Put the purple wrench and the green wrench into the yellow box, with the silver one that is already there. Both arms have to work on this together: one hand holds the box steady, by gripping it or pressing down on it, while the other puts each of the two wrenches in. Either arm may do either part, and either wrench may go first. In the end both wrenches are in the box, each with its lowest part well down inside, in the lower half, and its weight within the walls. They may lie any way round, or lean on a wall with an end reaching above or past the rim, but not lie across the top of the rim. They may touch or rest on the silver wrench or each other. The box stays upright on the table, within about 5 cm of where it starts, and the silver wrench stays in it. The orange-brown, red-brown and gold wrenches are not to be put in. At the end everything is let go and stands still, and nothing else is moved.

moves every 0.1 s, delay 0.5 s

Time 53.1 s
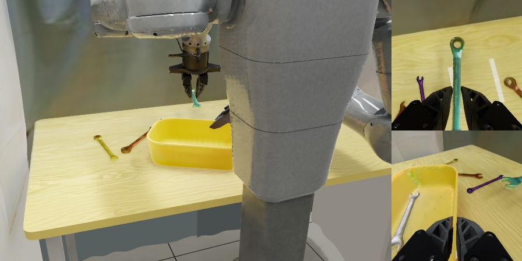C524 R510609501420560506515510598003e602581431 L498600540494597524597500523013e457526461

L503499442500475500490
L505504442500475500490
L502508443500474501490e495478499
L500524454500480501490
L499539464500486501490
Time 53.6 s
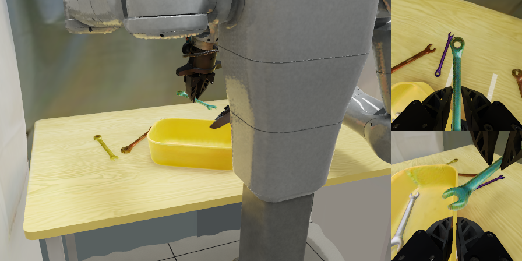C524 R510609501420560506515510598003e602581431 L499595512483597519574500567013e446522455

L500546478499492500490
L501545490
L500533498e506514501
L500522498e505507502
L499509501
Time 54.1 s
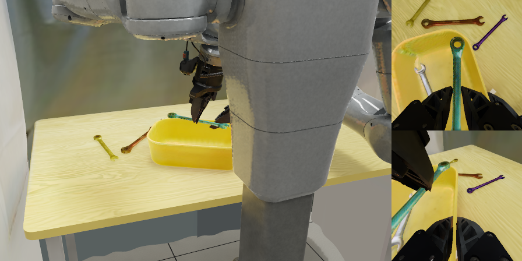C524 R510609501420560506515510598003e602581431 L500605487476597511541499591013e444520454

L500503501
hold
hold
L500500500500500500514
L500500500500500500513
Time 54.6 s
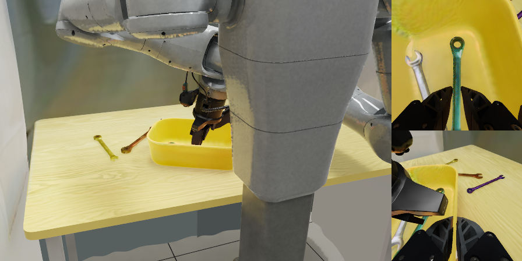C524 R510609501420560506515510598003e602581431 L500619484477597510539500592013e445528453

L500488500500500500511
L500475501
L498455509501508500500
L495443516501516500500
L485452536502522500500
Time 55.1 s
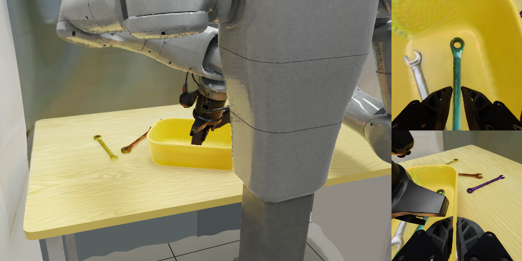C524 R510610501420560506515510598003e602581431 L500619484476597510539500592024e445526453

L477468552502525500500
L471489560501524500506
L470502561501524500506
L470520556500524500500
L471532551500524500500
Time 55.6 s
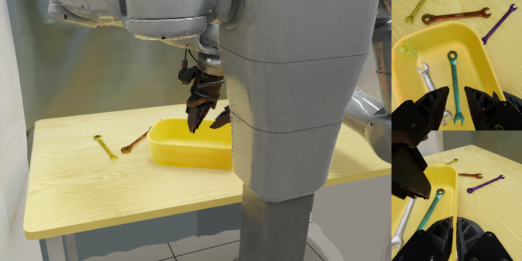C524 R510610501420560506515510598003e602581431 L498601490479597514558501581025e442518453

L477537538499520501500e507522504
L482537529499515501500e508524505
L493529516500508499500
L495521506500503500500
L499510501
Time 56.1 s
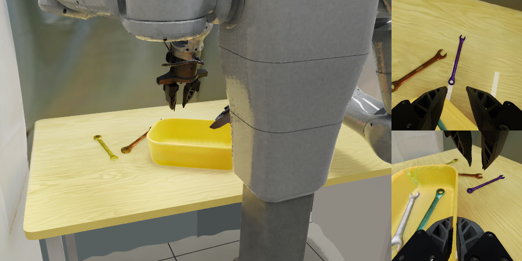C524 R510610501420560506515510598003e602581431 L485605520489597524589499545030e440516451

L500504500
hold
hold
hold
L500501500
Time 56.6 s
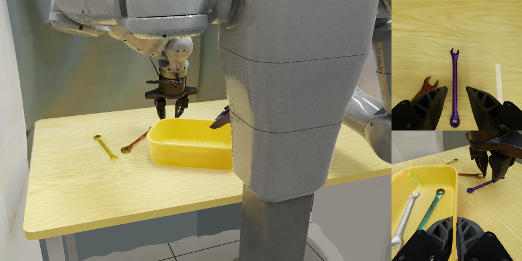C524 R510610501420560506515510598003e602581431 L480617528492597525595500531030e443523453

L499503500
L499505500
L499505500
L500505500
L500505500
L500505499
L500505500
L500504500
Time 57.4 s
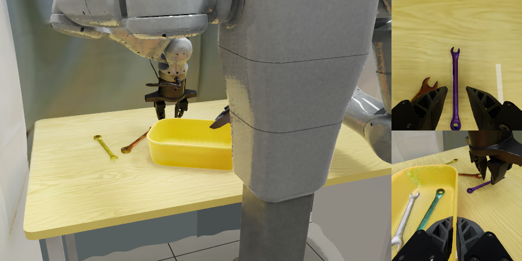C524 R510610501420560506515510598003e602581431 L480619528492597525595500531030e443524453

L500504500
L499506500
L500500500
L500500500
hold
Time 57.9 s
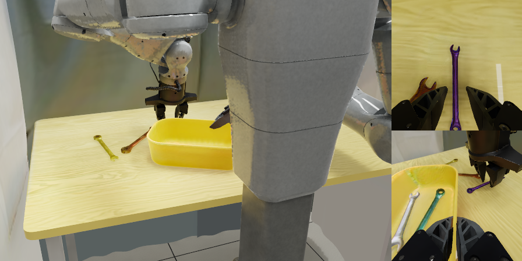C524 R510610501420560506515510598003e602581431 L480621528492597525595500531030e444525453

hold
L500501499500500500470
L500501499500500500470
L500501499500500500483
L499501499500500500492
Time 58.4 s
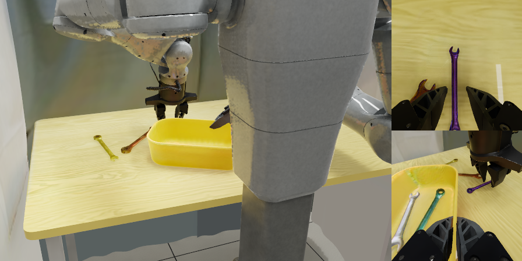C524 R510610501420560506515510598003e602581431 L480621529492596525595500531030e444525453

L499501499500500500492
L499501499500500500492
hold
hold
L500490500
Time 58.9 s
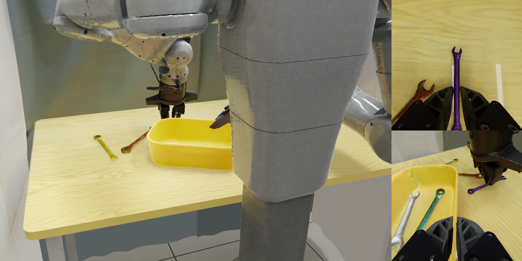C524 R510610501420560506515510598003e602581431 L480621529492596525595500531009e444525453

L500480500
L502459500501493500492
L503444498502486500492
L512444486502482499492
L518451472502480499492e490489492
L524469458501480499492e492496493
L528482452501480499492
L528493447500481499492
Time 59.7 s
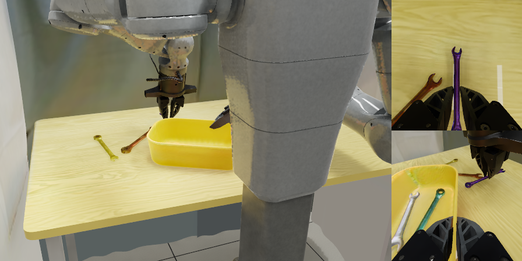C524 R510610501420560506515510598003e602581431 L480609526488597523591501541009e442521452

L527495447500481499492
L526502447500481499492
L527507448501481500492
L522523456500484500492e512500511
L516535465500488500492
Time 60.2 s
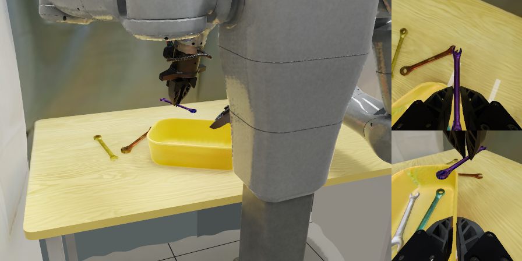C524 R510610501420560506515510598003e602581431 L489596505480596518568500573009e439517450

L508542480500493500492
L504542491
L501531500
L501520500e505508502
L501508502e503501503
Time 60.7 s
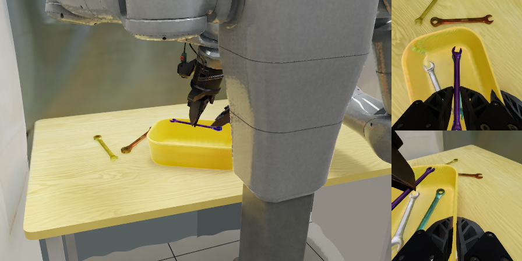C524 R510610501420560506515510598003e602581431 L500604482476596511540499592009e442520452

L500501502
L501498503
L501498503
L501498503
L501498503
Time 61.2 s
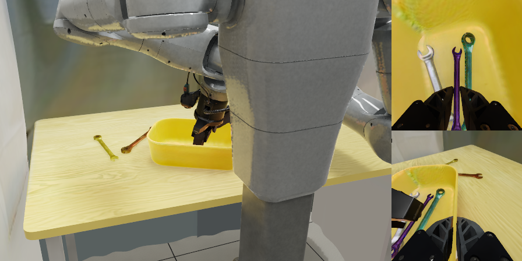C524 R510610501420560506515510598003e602581431 L501618479476597510539500592009e445527453

L501498502
hold
hold
hold
hold
L500500500500500500514
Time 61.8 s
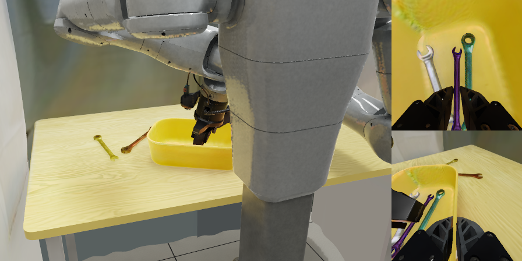C524 R510610501420560506515510598003e602581431 L501618479476597510539500592009e445527453

L500500500500500500513
L500493500500500500511
L500487500
R500500500500500500534 L499475500
R500500500500500500534 L498467500
R502493500500500500525 L498463498
R505487501500500500506 L498462495
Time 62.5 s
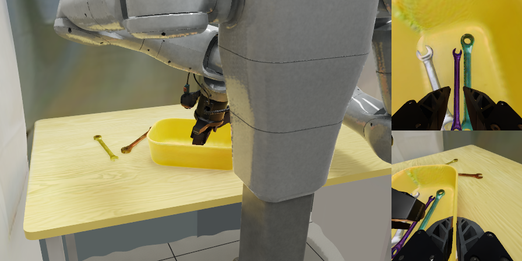C524 R510610501420560506515510598003e602581431 L501617479476597510539500592021e445525453

R509476502 L496464489500501500511
R511469503 L495466487500501500511
R511469505 L494473484500500500519
R511472505 L494478485501500500514
R508480504 L495485488501500500513
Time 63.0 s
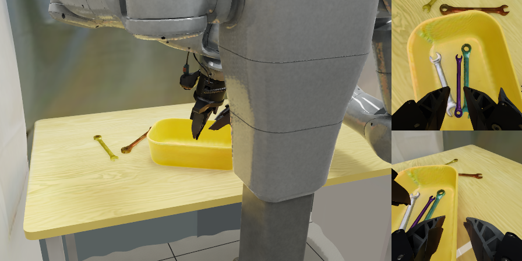C524 R511608501420560506515510598035e603581432 L501602477476597510539500592021e442517453

R505486503 L497490492501499501507
R502493501 L498495495
R501496501 L499498499
R500498500
R500498500
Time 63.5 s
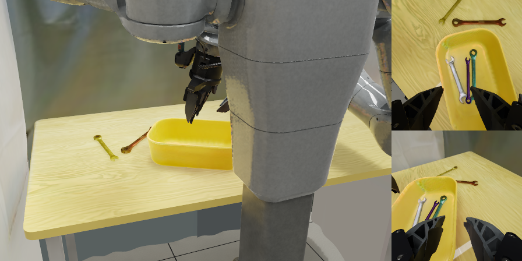C524 R516595502420560506515510598035e606580435 L498589470477597510540500592047e438507449

hold
hold
hold
hold
hold
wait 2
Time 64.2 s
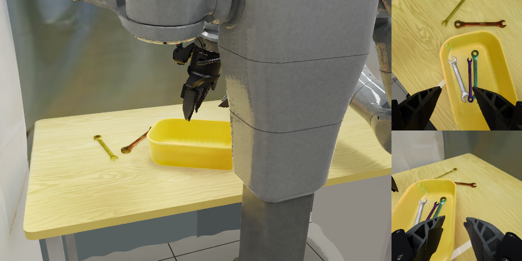C524 R517594502420560506515510598035e607579436 L498588469477597509540501592050e438505448

hold
hold
hold
hold
hold
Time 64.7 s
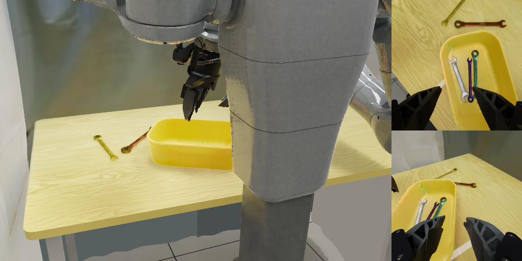C524 R517593502420560506515510598035e607579436 L498588469477597509540501592050e438505448

hold
hold
hold
hold
hold
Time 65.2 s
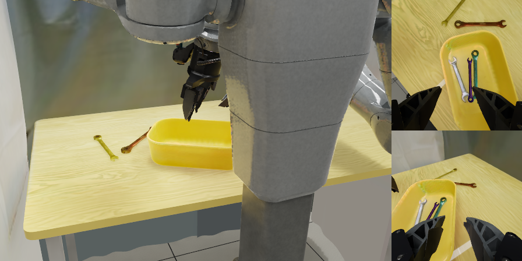C524 R517593502420560506515510598035e607579436 L498588469477597509540501592050e438505448

done
